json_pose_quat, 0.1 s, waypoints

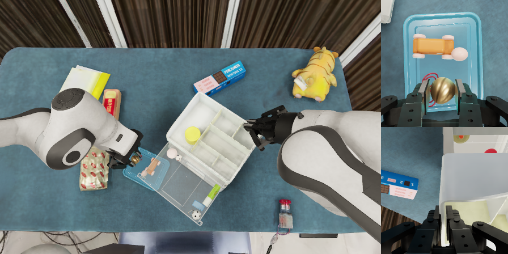R 432 -153 242, 34 54 -77, -85 53 1, 5. L 362 185 64, -15 -24 -96, -91 40 4, 26. Camera 192 -17 845, 35 3 -94, 7 -100 -1
{"right": {"position": [0.432, -0.153, 0.242], "rotation": [0.294, -0.453, 0.825, 0.165], "gripper": 0.005}, "left": {"position": [0.362, 0.185, 0.064], "rotation": [0.132, 0.544, -0.827, 0.060], "gripper": 0.026}}

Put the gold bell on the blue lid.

{"right": {"position": [0.433, -0.157, 0.241], "rotation": [0.295, -0.449, 0.828, 0.158], "gripper": 0.000}, "left": {"position": [0.358, 0.178, 0.045], "rotation": [0.138, 0.542, -0.827, 0.061], "gripper": 0.001}}
